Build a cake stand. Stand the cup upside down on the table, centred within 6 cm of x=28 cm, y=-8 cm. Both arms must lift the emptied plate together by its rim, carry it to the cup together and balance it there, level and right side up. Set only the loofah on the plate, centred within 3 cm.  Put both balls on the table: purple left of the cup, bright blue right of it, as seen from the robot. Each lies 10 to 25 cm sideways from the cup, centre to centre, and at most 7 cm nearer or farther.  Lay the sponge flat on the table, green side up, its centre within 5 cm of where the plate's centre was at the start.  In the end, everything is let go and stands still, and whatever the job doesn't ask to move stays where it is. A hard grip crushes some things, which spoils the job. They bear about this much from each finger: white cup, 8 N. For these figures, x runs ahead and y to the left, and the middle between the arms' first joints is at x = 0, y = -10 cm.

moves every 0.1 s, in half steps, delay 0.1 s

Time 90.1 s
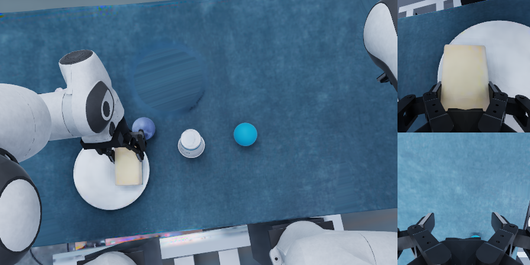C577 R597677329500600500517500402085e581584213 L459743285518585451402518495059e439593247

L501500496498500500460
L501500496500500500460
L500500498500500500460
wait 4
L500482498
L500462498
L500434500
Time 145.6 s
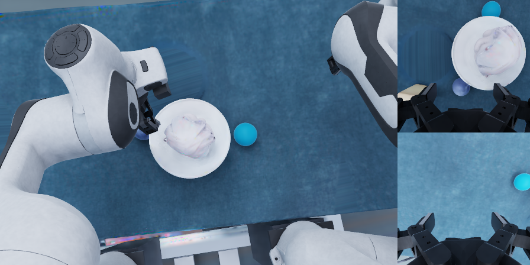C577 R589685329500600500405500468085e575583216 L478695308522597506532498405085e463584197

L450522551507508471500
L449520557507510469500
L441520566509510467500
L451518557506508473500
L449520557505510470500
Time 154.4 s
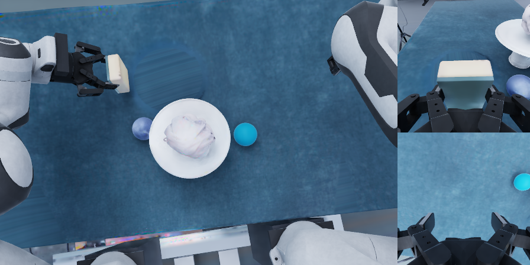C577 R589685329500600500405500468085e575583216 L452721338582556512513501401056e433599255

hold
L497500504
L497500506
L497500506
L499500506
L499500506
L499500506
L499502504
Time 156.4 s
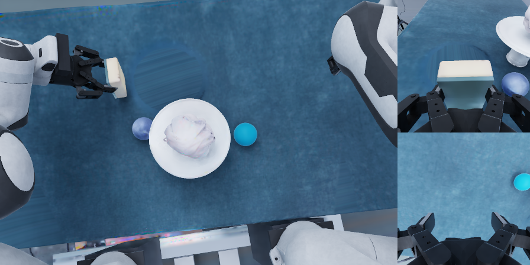C577 R589685329500600500405500468085e575583216 L451723336577563510519492402056e435598252

L500486411472474546490
L498488409472472546490
L494490408472472546490
L494490408475472545490
L494492410475472545490
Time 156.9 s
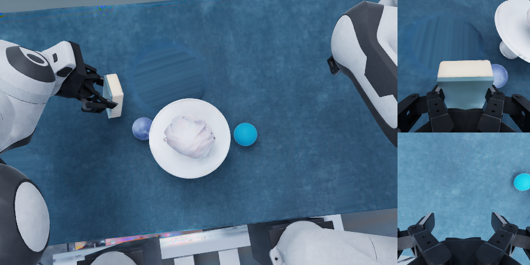C577 R589685329500600500405500468085e575583216 L450723323557582504536479409056e443589240

L492492412475472545490
L494492412475472545490
L493494416477472545490
L497496418479472545490
L498500421479474543490
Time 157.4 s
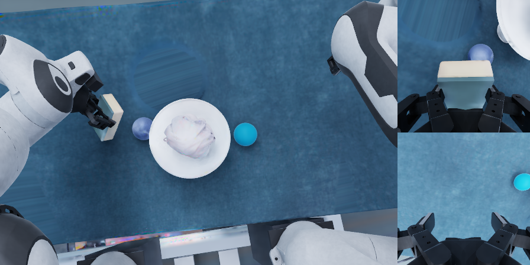C577 R589685329500600500405500468085e575583216 L448723310534594492556473421056e448585230

L500504423479474543490
L499510427479474541490
L501512429479474541490
L501518429477474541490
L501520431476474539490
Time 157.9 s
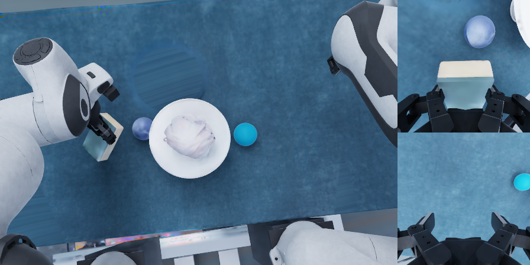C577 R589685329500600500405500468085e575583216 L446725298510597478574478436056e451584225

L500526433476474539490
L502534438474476538490
L503544442472476538490
L504550446472476538490
L507554455472476538490
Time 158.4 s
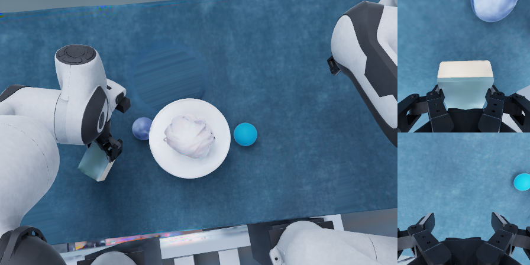C577 R589685329500600500405500468085e575583216 L444730286490591461587489452056e452585229

L508552463472476534490
L510542475480482525490
L510542487488490514490
L509538497495496507490
L508534499
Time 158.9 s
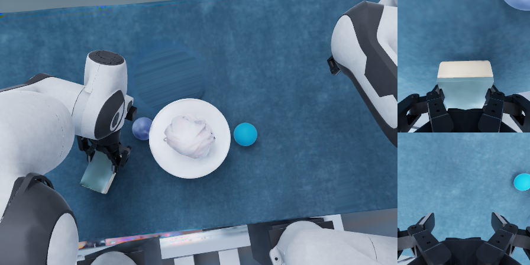C577 R589685329500600500405500468085e575583216 L444737280480582447593499464056e450589241

L508528501
L510526502
L510526502
L510528504
L510526504
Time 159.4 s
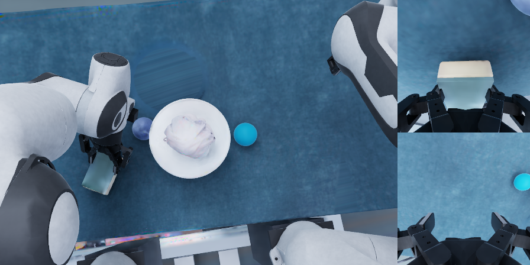C577 R589685329500600500405500468085e575583216 L444741279479581445594500465056e449591246

L510526504
L508526503
L508522503
L508518503
L510514504
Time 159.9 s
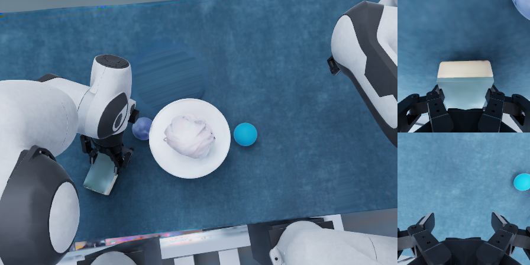C577 R589685329500600500405500468085e575583216 L444743279479581444594500465056e449593248

L510512504
L508508501
L505506497
L503502496
L501500494
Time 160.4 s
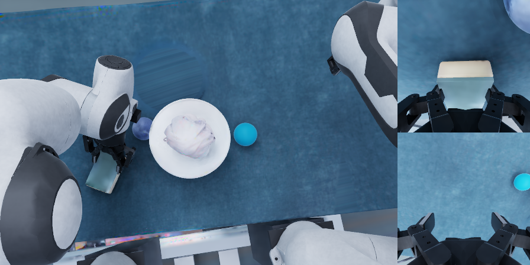C577 R589685329500600500405500468085e575583216 L445745280479582446593500464056e449593249

L501500494
L501500494
L501498496
L501498496
L499498496
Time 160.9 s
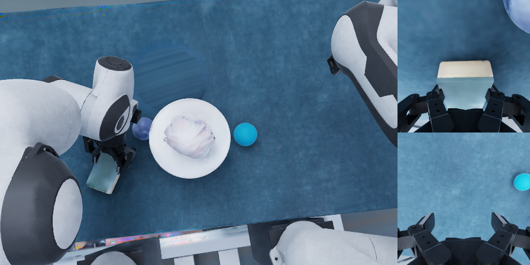C577 R589685329500600500405500468085e575583216 L445745280479582446593500464056e449593249

L498498498
L500496498
hold
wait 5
L500500502500500500529
L500500502500500500529
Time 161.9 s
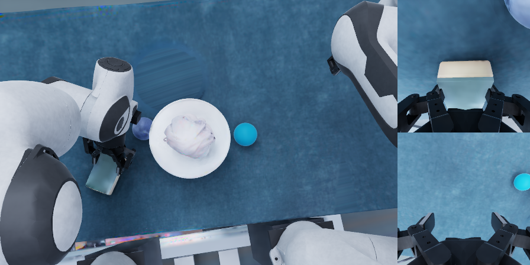C577 R589685329500600500405500468085e575583216 L445745279479582446593500464056e449593249

L500500502500500500529
L500500502500500500522
L500500502500500500513
hold
hold
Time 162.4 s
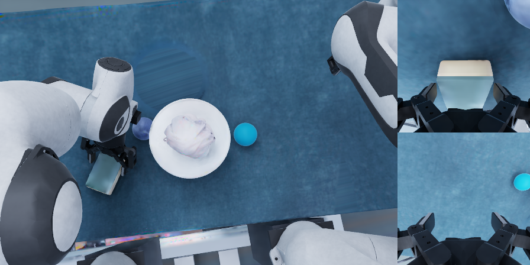C577 R589685329500600500405500468085e575583216 L445745279479582446593500464085e449593248

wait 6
L507468521
L516438541
L522408556
L529388559
L531378549
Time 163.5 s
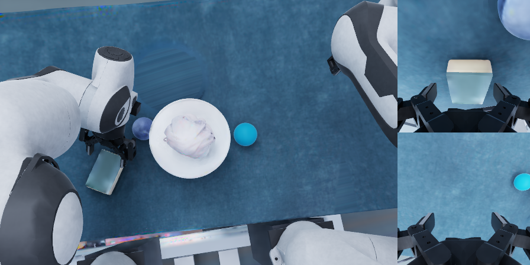C577 R589685329500600500405500468085e575583216 L445740284478582448594502465085e450592246

L530374539495500495500
L528374531493500493500
L524374526493500493500
L520412513493500493500
L518448503493500493500
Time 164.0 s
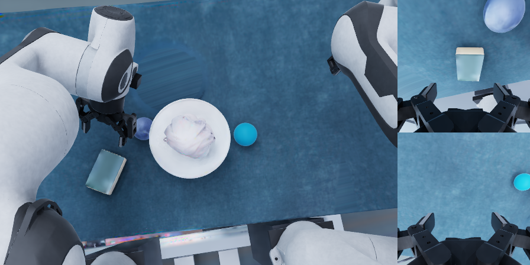C577 R589685329500600500405500468085e575583216 L448716295477583449593504465085e453587235

L517480493493500493500
L516496488491500493500
L516498488491500493500
L514498488491500493500
L511500494493500495500
